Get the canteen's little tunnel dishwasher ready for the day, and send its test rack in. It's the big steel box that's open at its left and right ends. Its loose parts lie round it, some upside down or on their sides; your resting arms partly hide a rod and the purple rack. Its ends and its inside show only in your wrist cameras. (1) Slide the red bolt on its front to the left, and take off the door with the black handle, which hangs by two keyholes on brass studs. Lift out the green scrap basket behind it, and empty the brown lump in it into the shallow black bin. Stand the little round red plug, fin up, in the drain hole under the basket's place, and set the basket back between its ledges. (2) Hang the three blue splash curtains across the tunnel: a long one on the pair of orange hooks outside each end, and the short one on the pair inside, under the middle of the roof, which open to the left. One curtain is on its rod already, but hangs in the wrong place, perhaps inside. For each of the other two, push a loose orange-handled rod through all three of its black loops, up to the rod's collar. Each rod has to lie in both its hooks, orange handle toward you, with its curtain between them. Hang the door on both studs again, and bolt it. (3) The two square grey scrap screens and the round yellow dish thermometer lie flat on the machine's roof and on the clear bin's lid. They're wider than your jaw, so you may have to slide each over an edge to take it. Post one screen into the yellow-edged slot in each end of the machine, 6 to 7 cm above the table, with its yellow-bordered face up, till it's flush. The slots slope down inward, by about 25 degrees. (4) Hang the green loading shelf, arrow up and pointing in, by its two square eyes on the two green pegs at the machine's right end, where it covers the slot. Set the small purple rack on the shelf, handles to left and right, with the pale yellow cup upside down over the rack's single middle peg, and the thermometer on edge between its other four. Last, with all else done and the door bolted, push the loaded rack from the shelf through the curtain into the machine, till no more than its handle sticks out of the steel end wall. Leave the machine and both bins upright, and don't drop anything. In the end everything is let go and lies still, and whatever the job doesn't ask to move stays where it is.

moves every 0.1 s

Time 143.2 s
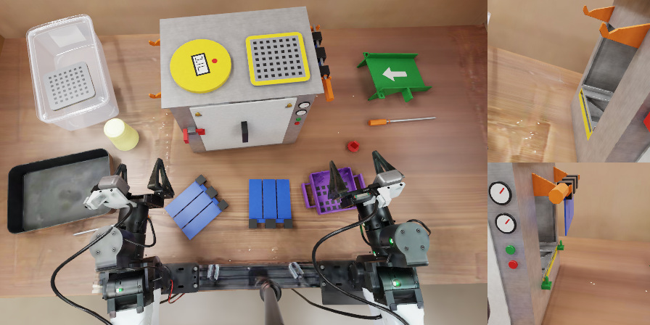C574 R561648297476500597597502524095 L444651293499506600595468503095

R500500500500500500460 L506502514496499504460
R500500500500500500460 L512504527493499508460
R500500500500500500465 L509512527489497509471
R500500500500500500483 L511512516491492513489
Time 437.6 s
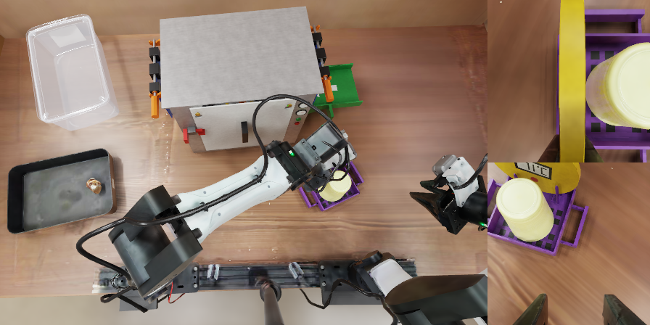C574 R594650279459579546574499567030 L549672298547585523543501410009

L499509500
L498509500
L499509500
L499508501
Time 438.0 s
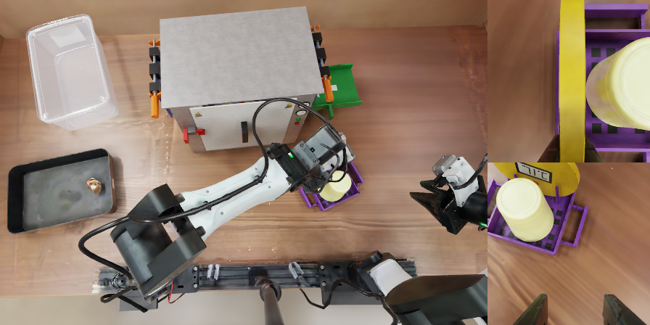C574 R594650279459579546574499567030 L549675298547585523543501410009

L499506501
L499504500
L499502501
L499502501
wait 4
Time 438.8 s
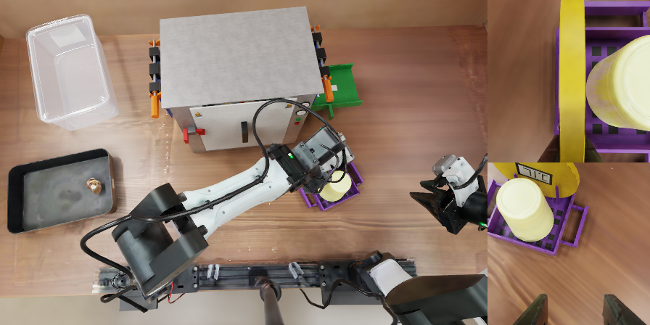C574 R594650279459579546574499567030 L549676298546586523543501410009

R496514505500503500490 L499501501500500501519
R493527510500507500490 L499501501500500501519
R489536513499511502495 L499501501500500501513
R488525509498510505500
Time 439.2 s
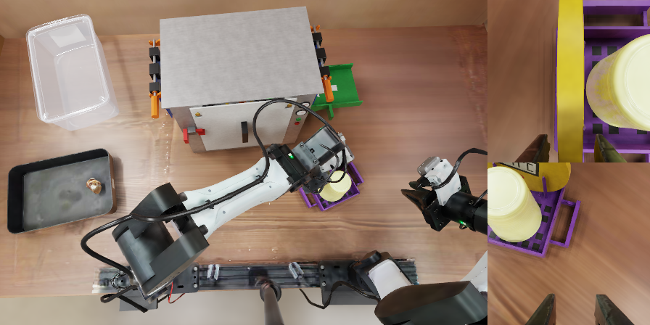C574 R593659282464579549577495564021 L549676298546586523543501410026

R487525509497512506500 L493490498
R489530512498512505500 L486479496
R485536513498514506500 L482468495501499499500
R488527508497512507500 L488465497503499496500
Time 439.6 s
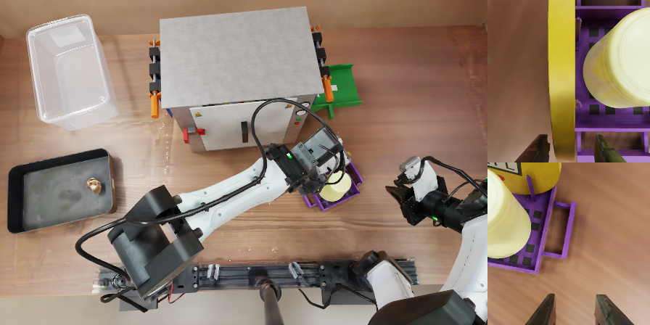C574 R589670286468578553582495557021 L545674295544588521542500409026

R488527507496513507500 L480464498505496494500
R490531511497513504500 L469472497504492495500
R487538511497514505500 L461474498504489495500
R489528505495513506500 L472475502504490495500
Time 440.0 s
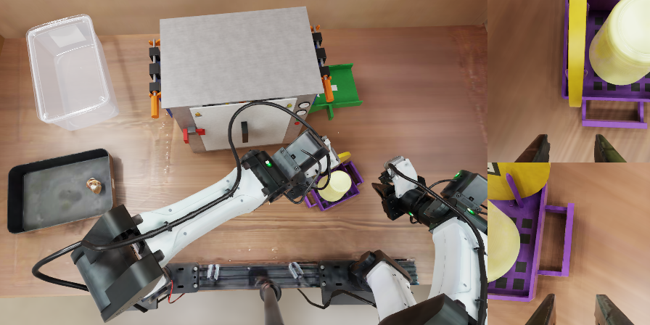C574 R586680289473578557587495549021 L537668293545585526546503411026

R493515500495510506500 L470476502505488494500
R498504501497507503500 L464479500505486493500
R500501502499504501500 L455479499505483493500
R500500502 L467479502504486494500
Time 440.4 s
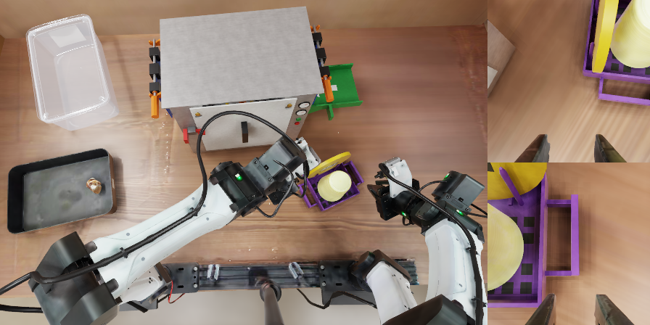C574 R585683289474579556590500543021 L527663292545582535556505417026

L468480502505486494500
R499500502 L463483501504486494500
L454482499505484493500
L467482502505487493500
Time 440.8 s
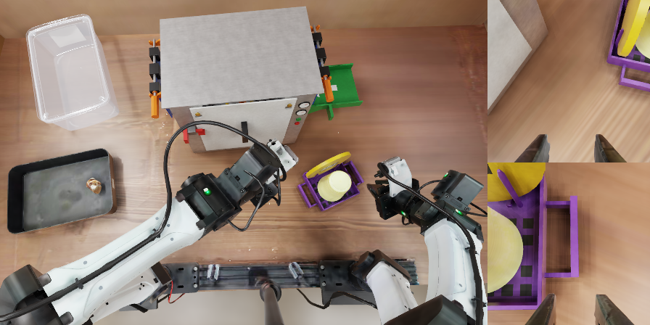C574 R585683289474579556591500542021 L516659291544578544565506424026

L467483500504487494500
L463486499504485494500
L455484498504483493500
L466486499504487494500
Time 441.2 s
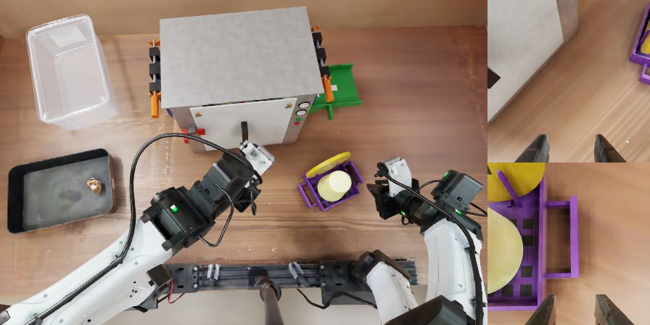C574 R585683289474579556591500542021 L505654290543573554574506433026

L466487499503487495500
L461490497503486495500
L454487497504484494500
L466488498504487495500
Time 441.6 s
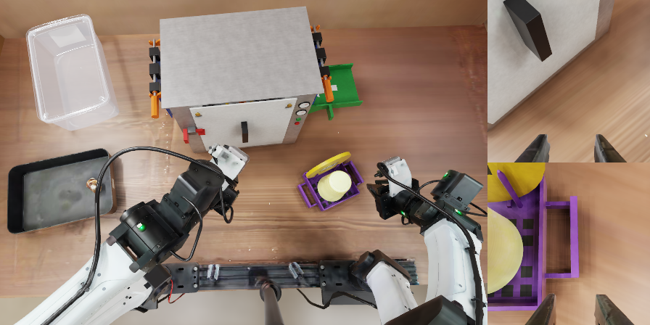C574 R585683289474579556591500542021 L494650289539568562582505443026

L467490498503488495500
L462492496503487495500
L458490495503486494500
L470489496503489494500
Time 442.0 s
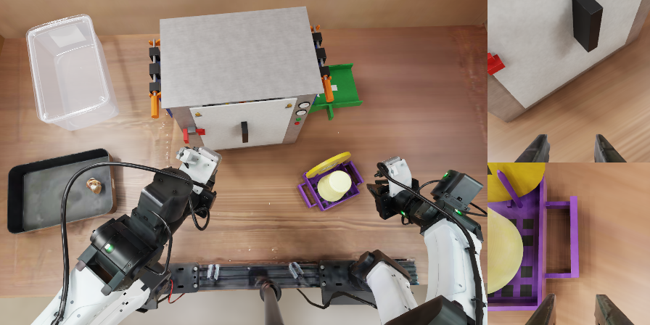C574 R585683289474579556591500542021 L482646289534563570588504454026

L475493496502491495500
L477497496501492496500
L478497495501493496500
L483497495501495496500
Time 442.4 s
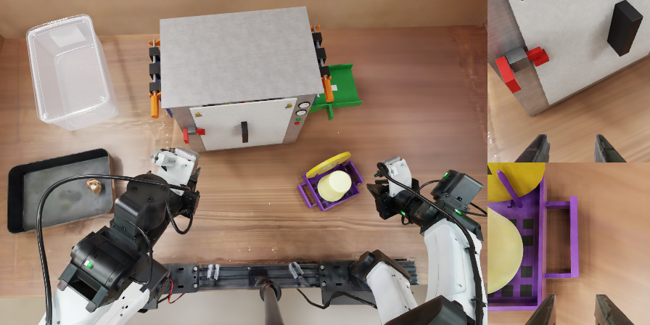C574 R585683289474579556591500542021 L474643288528560575593503463026

L487498495500496497500
L490499495500498497500
L491499495501498497500
L492498495501499497500
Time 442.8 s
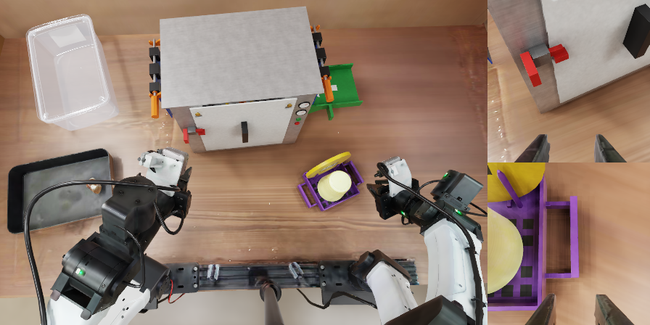C574 R585683289474579556591500542021 L470642288525558577595502468026

L493499495500499498500
L493500495
L496499496
L498498496
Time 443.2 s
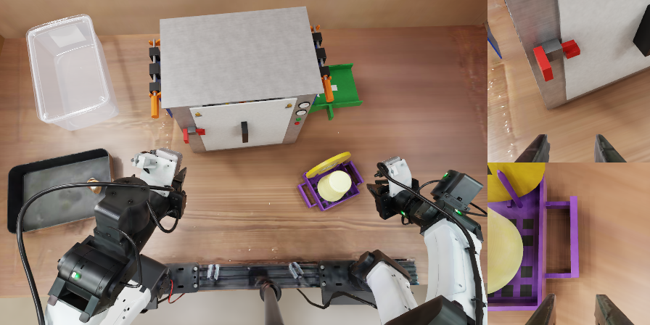C574 R585683289474579556591500542021 L468642288523559577595502470026

L501498496
L501498496
L501498496
L500498496
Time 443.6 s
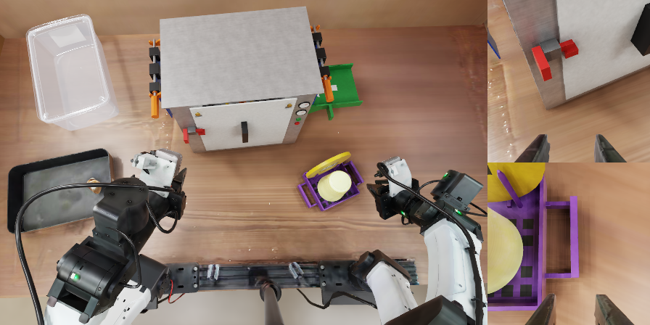C574 R585683289474579556591500542021 L468642287524559577595502469026

L500498497
L501499498
hold
hold
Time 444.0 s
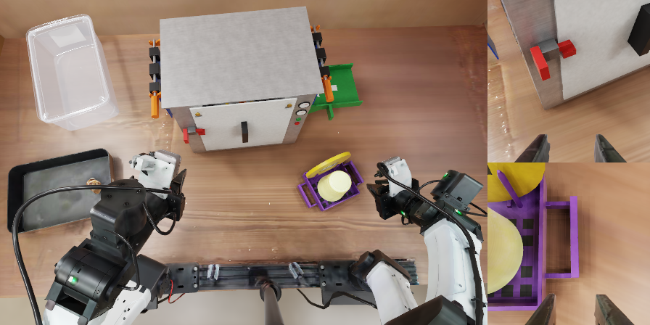C574 R585683289474579556591500542021 L468642287526558577595501468026

hold
R497511509
R494520515500499500500
R492523511497500503500
R493523506495502504500
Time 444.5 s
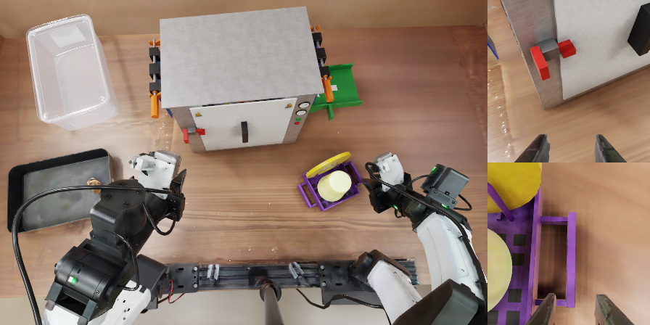C574 R584687295474577558589497545021 L468642287526558577595501468026

R495519507496503503500
R495518507496503502500
R497514502496503502500
R498513501496503502500
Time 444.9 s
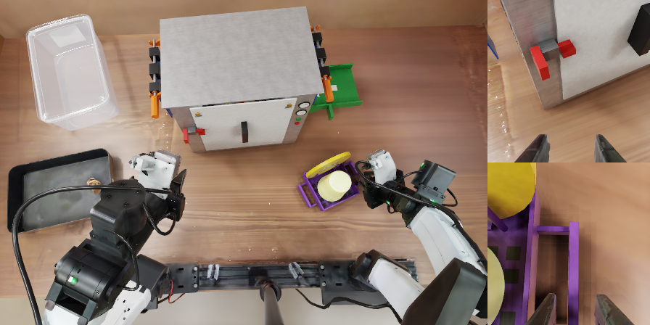C574 R582691297474577558590498544021 L468642287526558577595501468026

R498512502497502502500
R497512502497502502500
R498510500496502502500
R499509501497502501500
